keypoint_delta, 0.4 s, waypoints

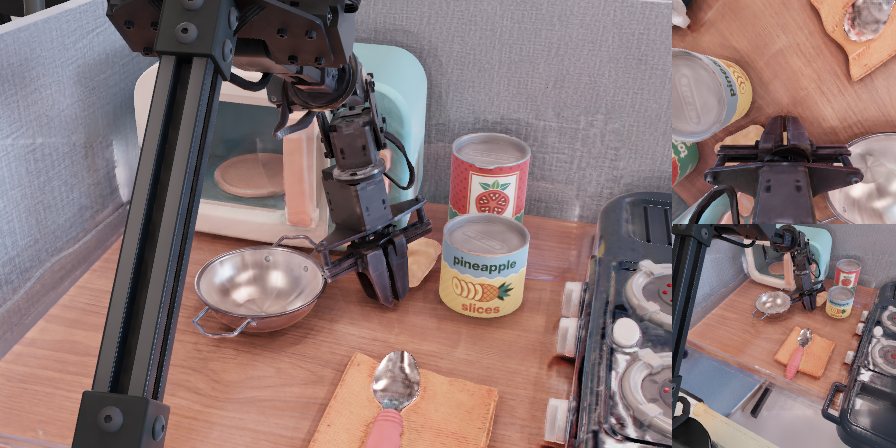R 39 397 612, 22 97 -12, -81 11 -57, 7. Camera 413, 0 49 87, 100 0 0

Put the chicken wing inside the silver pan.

R499493486496501497506500505
